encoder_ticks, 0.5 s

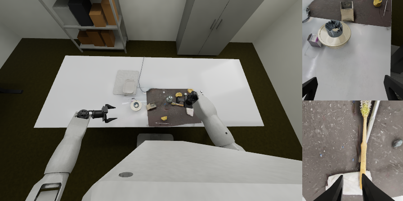R joints 4 -26 18 96 62 -27 83, 420 -240 78, -1 3 -100, 99 -15 -1, 25. L joints -28 37 9 -92 4 -11 71, 327 356 135, 21 -79 -58, -96 -27 1, 89. Torso joints -105. Base. Head 0 69. Camera 159 62 894, 35 0 -94, 2 -100 0
2092,1755,2255,3137,2755,1737,2989,25,1728,2465,2156,996,2092,1919,2856,89,-105,0,0,2048,2048,2834

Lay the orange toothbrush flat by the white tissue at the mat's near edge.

2083,1742,2266,3127,2734,1736,2977,26,1728,2465,2156,996,2092,1919,2856,90,-105,0,0,2048,2048,2834
